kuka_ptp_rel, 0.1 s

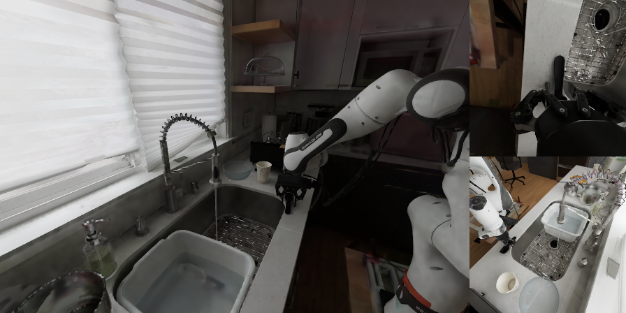R joints 14 2 -46 -137 4 140 47, 422 -262 12, 0 0 -100, 99 14 0, 50. Camera 328 534 548, 40 -84 -36, -90 -43 0

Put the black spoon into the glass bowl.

GRIP(10.2)
